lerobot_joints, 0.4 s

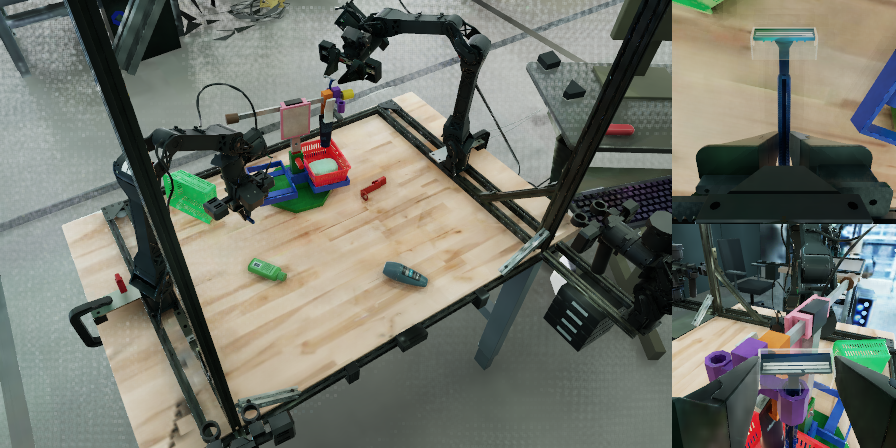R joints -60 90 78 -45 -77 -58, 203 -153 312, -37 91 -18, 92 38 3, 41. L joints 26 102 68 -58 7 103, 111 179 60, -12 -3 -99, 20 -98 0, 8. Camera -791 462 1036, 57 -36 -74, -53 -85 0
{"right_j1.pos": -59.9, "right_j2.pos": 89.6, "right_j3.pos": 78.1, "right_j4.pos": -45.5, "right_j5.pos": -77.1, "right_j6.pos": -57.9, "right_grip.pos": 51, "left_j1.pos": 25.5, "left_j2.pos": 101.9, "left_j3.pos": 67.6, "left_j4.pos": -58.4, "left_j5.pos": 6.6, "left_j6.pos": 103.5, "left_grip.pos": 10}

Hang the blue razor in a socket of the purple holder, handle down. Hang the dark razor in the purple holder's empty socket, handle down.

{"right_j1.pos": -59.9, "right_j2.pos": 89.5, "right_j3.pos": 76.9, "right_j4.pos": -44.3, "right_j5.pos": -77.0, "right_j6.pos": -57.8, "right_grip.pos": 0, "left_j1.pos": 25.5, "left_j2.pos": 101.9, "left_j3.pos": 67.6, "left_j4.pos": -58.4, "left_j5.pos": 6.6, "left_j6.pos": 103.5, "left_grip.pos": 0}
